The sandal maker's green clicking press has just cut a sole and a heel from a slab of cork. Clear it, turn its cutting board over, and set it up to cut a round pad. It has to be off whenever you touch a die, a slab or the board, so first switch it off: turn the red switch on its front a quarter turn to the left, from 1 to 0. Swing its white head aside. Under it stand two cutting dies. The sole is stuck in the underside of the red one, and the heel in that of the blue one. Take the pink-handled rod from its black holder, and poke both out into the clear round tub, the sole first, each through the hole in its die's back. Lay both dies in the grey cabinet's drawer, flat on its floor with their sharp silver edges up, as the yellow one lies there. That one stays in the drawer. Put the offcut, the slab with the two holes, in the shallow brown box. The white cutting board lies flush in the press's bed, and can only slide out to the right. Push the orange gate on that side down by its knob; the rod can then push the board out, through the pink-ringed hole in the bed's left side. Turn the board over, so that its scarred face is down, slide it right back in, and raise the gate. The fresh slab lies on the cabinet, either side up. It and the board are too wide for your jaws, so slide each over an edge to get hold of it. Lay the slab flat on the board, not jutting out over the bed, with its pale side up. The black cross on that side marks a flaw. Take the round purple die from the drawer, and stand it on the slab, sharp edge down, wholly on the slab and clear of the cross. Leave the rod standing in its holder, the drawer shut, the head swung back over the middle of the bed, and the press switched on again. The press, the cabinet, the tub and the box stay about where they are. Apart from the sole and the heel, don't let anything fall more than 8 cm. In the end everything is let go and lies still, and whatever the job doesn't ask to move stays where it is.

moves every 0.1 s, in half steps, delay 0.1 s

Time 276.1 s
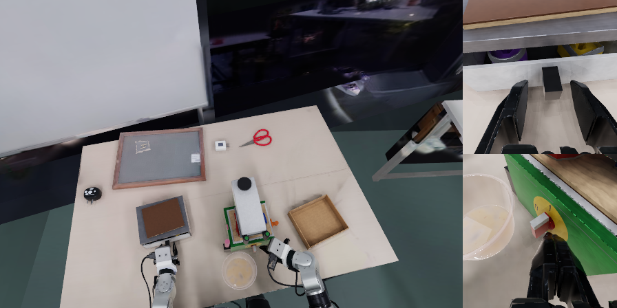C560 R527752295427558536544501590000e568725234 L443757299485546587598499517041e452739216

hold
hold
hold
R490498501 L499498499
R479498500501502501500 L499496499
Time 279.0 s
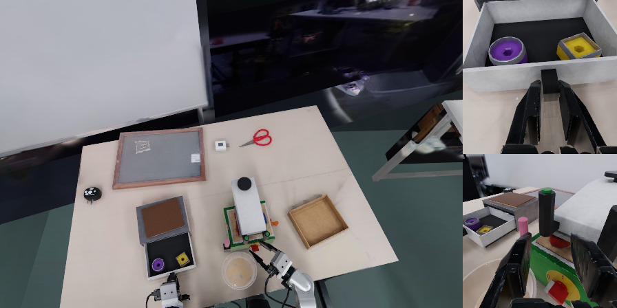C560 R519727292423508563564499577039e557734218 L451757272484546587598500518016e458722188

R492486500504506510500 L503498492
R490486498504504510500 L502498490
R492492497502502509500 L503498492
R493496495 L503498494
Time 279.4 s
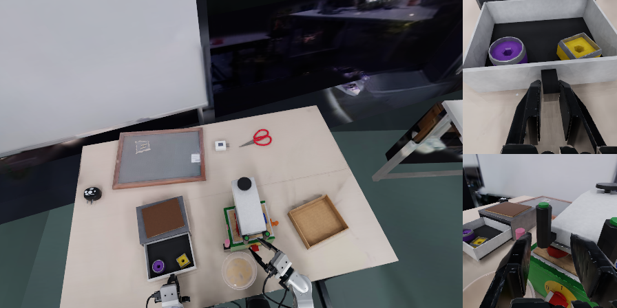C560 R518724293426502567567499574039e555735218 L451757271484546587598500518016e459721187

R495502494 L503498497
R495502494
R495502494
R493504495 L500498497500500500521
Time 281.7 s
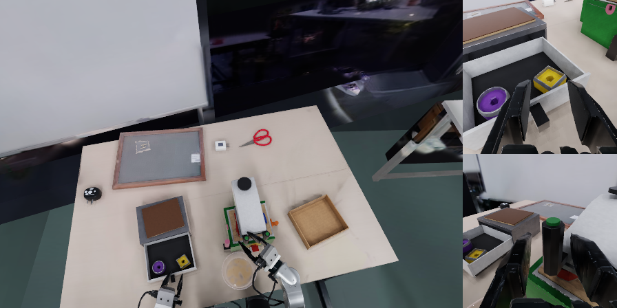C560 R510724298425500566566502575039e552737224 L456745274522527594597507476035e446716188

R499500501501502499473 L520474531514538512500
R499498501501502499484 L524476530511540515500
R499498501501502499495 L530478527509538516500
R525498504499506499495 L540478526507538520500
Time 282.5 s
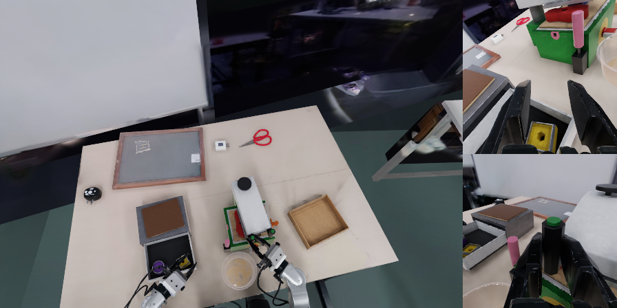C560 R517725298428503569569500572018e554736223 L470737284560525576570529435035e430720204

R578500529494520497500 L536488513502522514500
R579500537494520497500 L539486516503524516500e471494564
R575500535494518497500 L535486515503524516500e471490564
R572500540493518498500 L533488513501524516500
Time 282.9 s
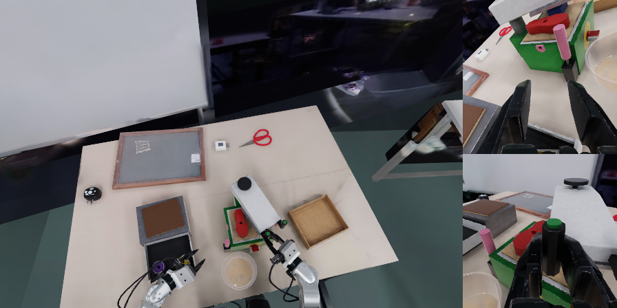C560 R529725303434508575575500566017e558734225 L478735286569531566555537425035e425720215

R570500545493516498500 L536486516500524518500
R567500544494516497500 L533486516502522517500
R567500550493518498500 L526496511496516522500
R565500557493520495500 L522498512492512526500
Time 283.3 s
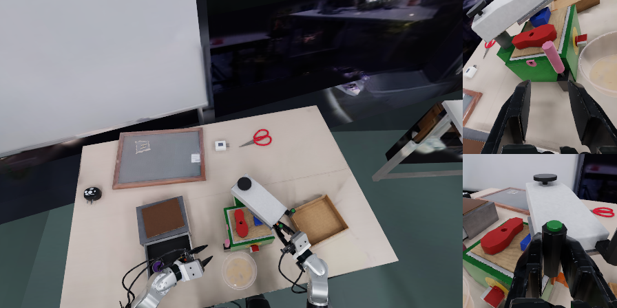C560 R539725310440512579580500560018e561732230 L484732288575537555539542418035e422718227

R560502554494518497500 L516498512492510526500
R555502558494518497500 L511504509490508528500
R553500565493518495500 L509506510490506531500
R548500559493516495500 L506502513493504528500
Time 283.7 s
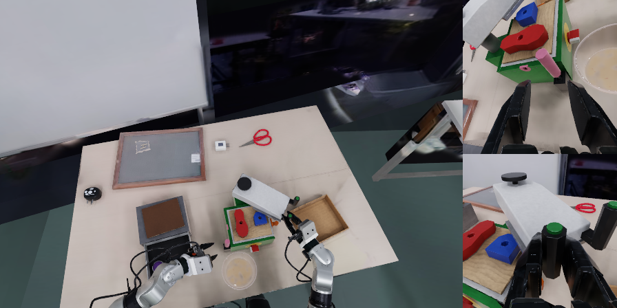C560 R547725320448515584585501553018e563729238 L489732290572551547525544414035e422715240

R541502560492516497500 L505506512489502529500e516464574
R538504568492516497500 L505506512488502532500e524460578
R534504564492516497500 L502500514491502529500
R525506558492514497500 L499508514489498529500
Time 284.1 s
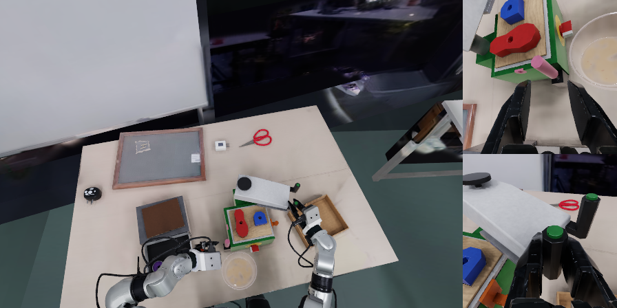C560 R553725331456520587589501545018e563724248 L492732290564566540512543410035e426710254

R522504551494512497500 L501502516490498525500
R517504546494512497500 L500498518493498522500
R514502539496510498500 L496498517496498520500
R510502523497506500500 L498492518499496511500
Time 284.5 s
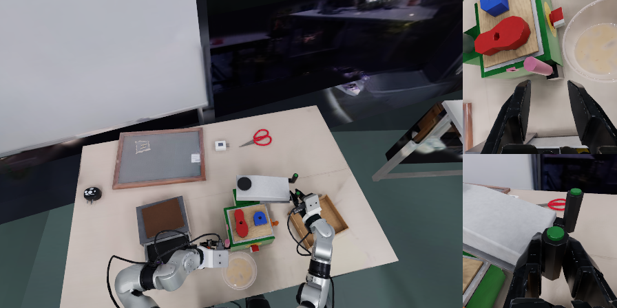C560 R555726340461523589592501539018e561720255 L493733290554578533502538407035e431705263

R509500519497506500500 L498490515e502474509
R507500520497506500500 L498488515e496476501
R506500522497506500500 L501484516506496497500
R506500519497506500500 L505482517506498495500
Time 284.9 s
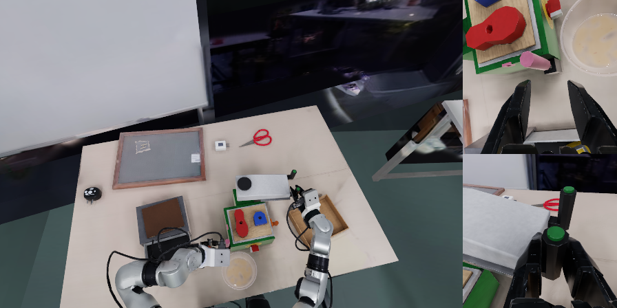C560 R556726344464525590593501537018e560718259 L492735290550581531500535406035e432702265

R505500517 L503480519507498496500
R506500519497504500500 L502482517507498496500
R505500517 L501488513506498497500
R504500510 L501492507e496484498
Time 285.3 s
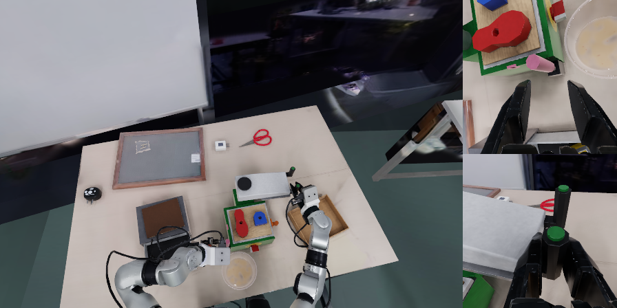C560 R556726347466526590594501535018e559716261 L493733291551580532501537407035e432701265

R504498504 L500494506e496484498
R504498502 L499504496
R504498502 L500506494
R504498502497502500521
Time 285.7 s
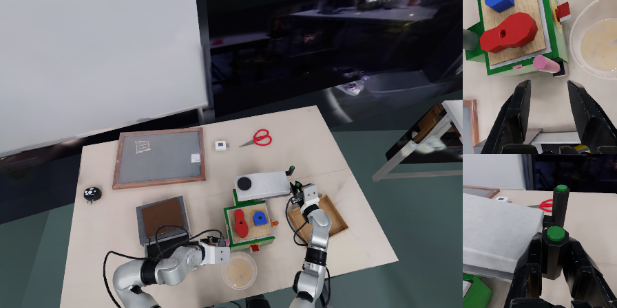C560 R556726348466526590594501535018e558715262 L493732292551579534502539408035e432699265

R504498502497502500521
R500494500500500500513
R489494499
R489494499
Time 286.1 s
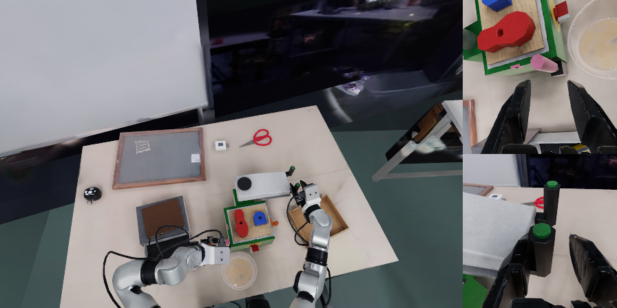C560 R559727348470528591595500532037e558715262 L493733292551579534502538408035e432699265

R490494501
R490496501
R490498501
R490496501
R490496501
R490496501
R490496501
R490496501
R490496501
R490496501
R499490472500494500500 L500500500516526512500
R506484444500494500500 L500500500531550523500
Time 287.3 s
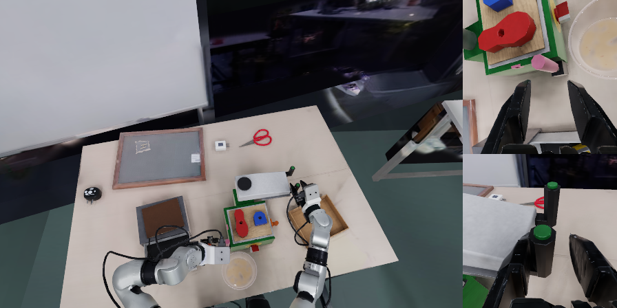C560 R559726347469528591595500532037e559715261 L493732292551579534501539408035e431698264

R512480427499494501500 L501502501545566529500
R505484431493486495500 L508508490552586537500
R495494435485478489500 L506506492560600543500
R487512441478474485500 L506508492566610549500
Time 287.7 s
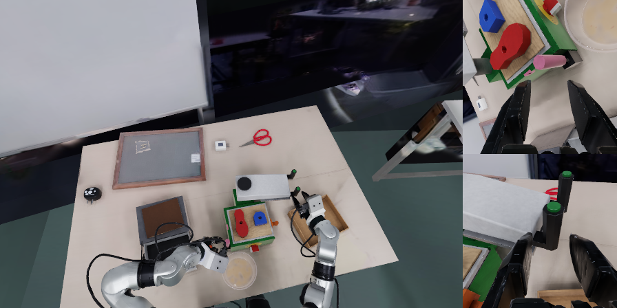C560 R559726335462533586592501540037e564719253 L492731293551578536460558430035e428692261

R481524447475472485500 L500510494567608553500
R476536452475472485500 L499510493567608553500
R473542455475472482500 L497510494568608552500
R469548460478476482463 L494510497563598548500
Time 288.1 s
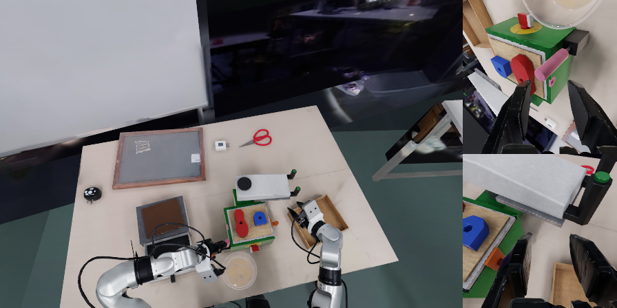C560 R553730326450549572582500557037e568716250 L493731292552578534417556498035e427689260

R472548469482480484463 L496510496554586542500e508502512
R477542478488486487477 L496508496544570533500e507506510
R492526488493494490500 L497502500527542518500
R496522493496496490500 L498498504523534517500
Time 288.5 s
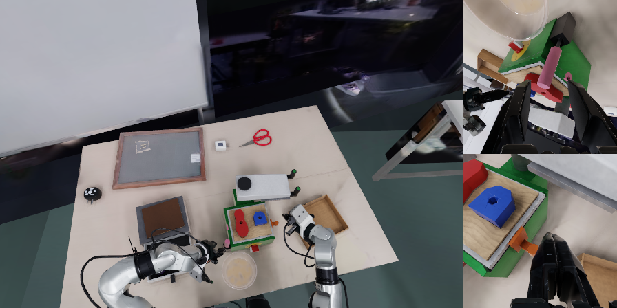C560 R546738320444559558573502569000e569716250 L492733292551580533420529553035e428688261

R496522493496498490500 L501498501521532514500
R496520493498498491500 L501498501522532515500
R500516494499498493500 L501500501519526512500
R503514497497500494500 L503498500517524509500
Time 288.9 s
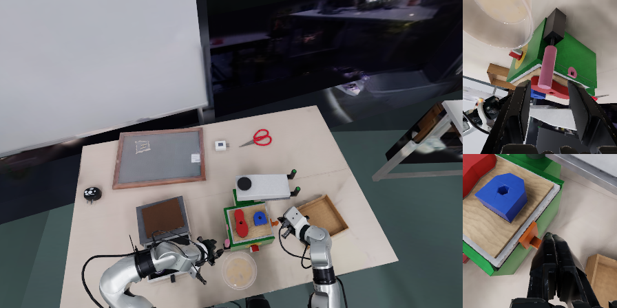C560 R543741318443563553569501572000e568717250 L492733292550580533430514570035e429687262

R503512497499500493500 L503498500514522506500
R501512499499500493500 L503496500512520508500
R503510500 L503496500514520509500
R504508502500502494500 L504496502512518508500
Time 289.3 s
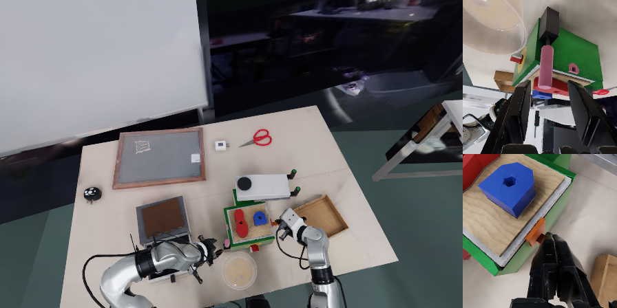C560 R541744317443566550567502574000e568717250 L492733292550580534439505579035e429687262

R508502503 L503498500508510503500
R514500504 L504498502
R514496506 L504498499
R514496506503504497500 L504498502
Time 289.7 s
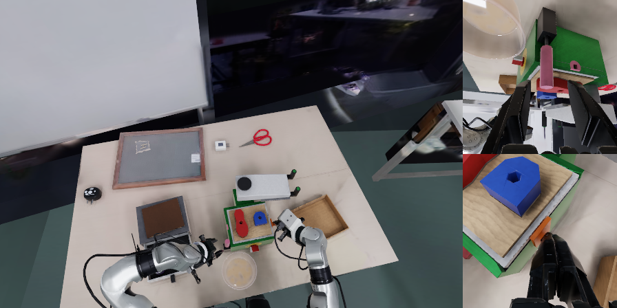C560 R540745316443567548566502575000e568717250 L492733292549580534443500582035e429686263

R514496506 L504498499
R510498505
R508498503
R504498502
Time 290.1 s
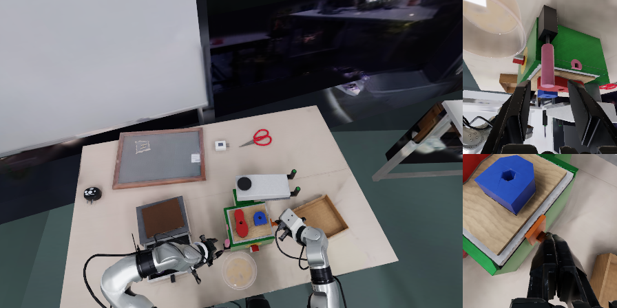C560 R541745317445567550567500574000e568717250 L492733292550580534444500583035e430687263

hold
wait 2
R499512501 L511514506
R498522504 L519526512
R497524503 L518528514
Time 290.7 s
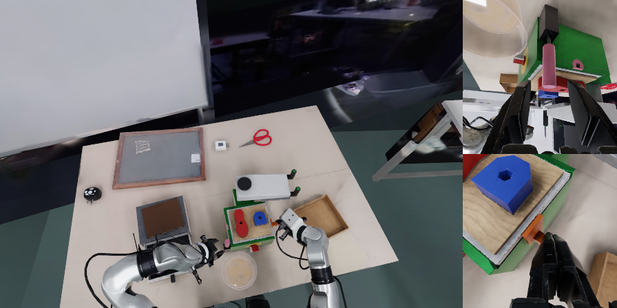C560 R542745317445566551567500574000e568717250 L494734292551579533445501583035e430687263

R499526499 L509524519
R497524497 L509520516
R496522496 L509518513
R496518496 L505516512
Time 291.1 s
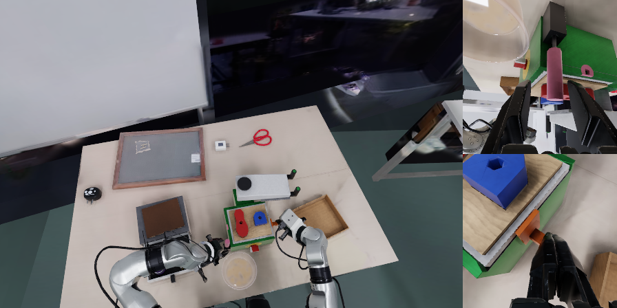C560 R542748318445566551567499574000e567718250 L497738294551579533445501583035e433691267

R496518496 L504516510
R496522496 L505514509
R496522496 L507514510
R497520494 L505512509
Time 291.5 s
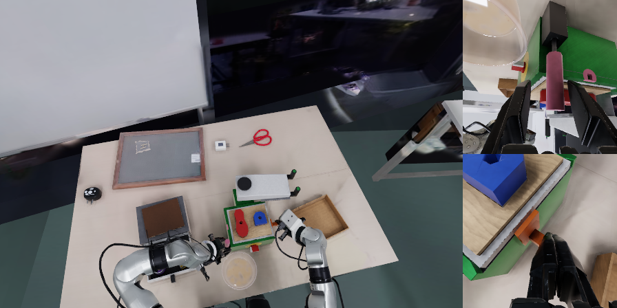C560 R542750318445566551567499574000e566719250 L499741295551579533445501583035e435692268

R496516493 L501508507
R496514493 L497504506
R496512493 L497502503
R495512494
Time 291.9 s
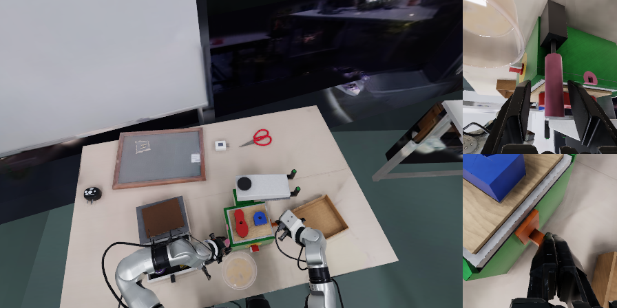C560 R542751318445566551567499574000e566719250 L499742296551579534444501583035e435693269

R495512494 L499502501501500499465
R495512494 L499500501501500499465
R497508494 L499500501500500500479
R499506496 L500500497500500500484
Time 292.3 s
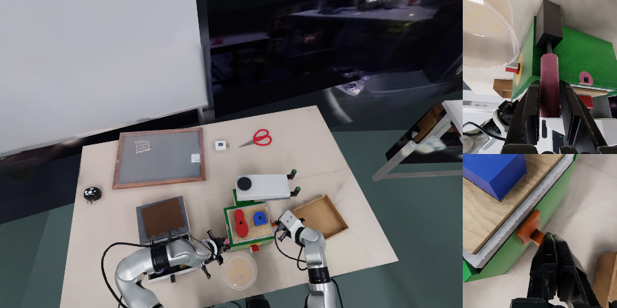C560 R542751318445566551567499574000e566719250 L499742297550579535443500582017e435693268

R497506497 L500500500500500500484
R499506496 L500500500500500500484
R499506496
R499504496
R500504497
R499504496
R499504499
R499504499
R500504497
R500504497
R505472493 L500474500
R512438489 L500450500
R504412483505510506540 L500432497
R487398485516518515540 L500428497
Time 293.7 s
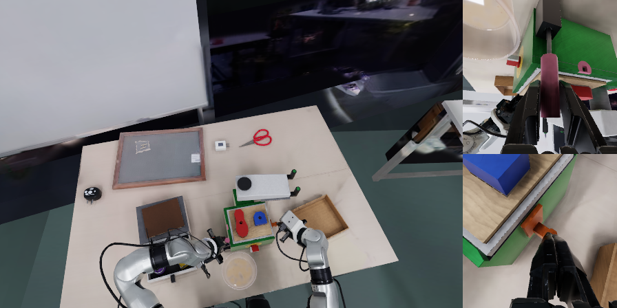C560 R544748316447569549568501573005e568718249 L499737297550579535444499583017e435690268

R474416486520522517540 L484432482499502499490
R475434490521522514529 L468436470
R474448492521520514515 L462444461497504500490
R466460493521520511505 L467442457496516498490
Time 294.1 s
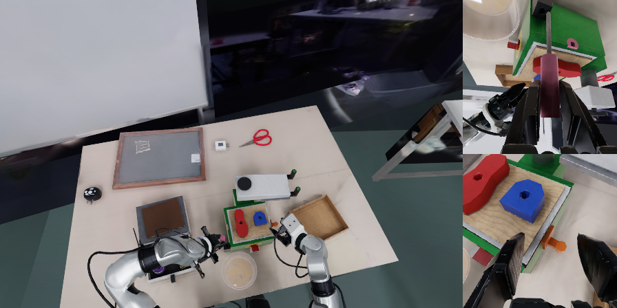C560 R539737312448560560576502564055e568721245 L494725295550579536443498582017e432683264

R456468494519518509500 L464442460496522498490
R448472493518518508500 L458438462497526500490
R468478497514512504500 L471458477499518501490
R456488496514512504500 L485480492499508501490
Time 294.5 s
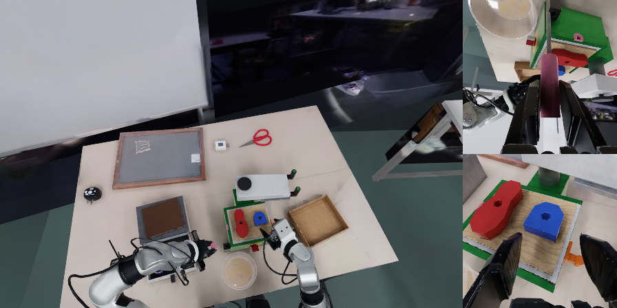C560 R531734311451551571583502556058e561728244 L488714287555579528454501589017e427678257

R448494496514514504500 L497496500
R432496494515512505500
R460494498513510499500 L500498503
R467496500510508499500 L500498503
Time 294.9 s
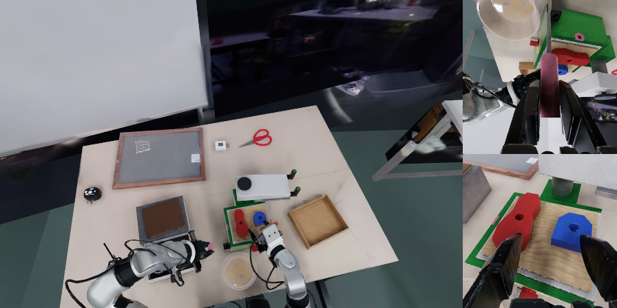C560 R522734310455545577587502550058e552734243 L487713287555580525456501590017e427677256

R467496500508506500500
R463496498510504502500e481508493
R469494498508504500500e489506494
R466490498510500502500
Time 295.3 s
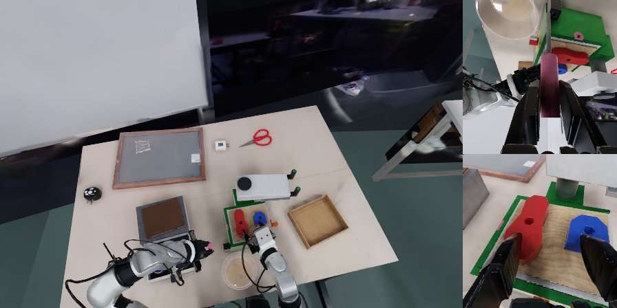C560 R518735309460543581590500545058e547736241 L487713287555579526456501590017e427677256

R468490497508500503500
R470490497508500503500
R475490499508500503500
R477490499507500502500
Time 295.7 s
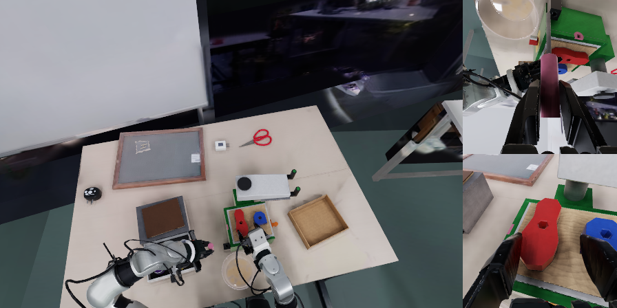C560 R513735309460541582590500544058e545737240 L487713287555579526456501590017e427677256

R482490500507500502500
R487490501
R490490501
R493492501
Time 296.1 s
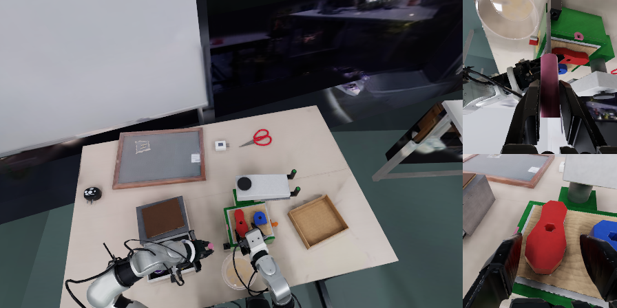C560 R511735309461539583590500543058e544737240 L487713287555579526456501590017e427677256

R493492501
R493492501
R494492500
R496492501
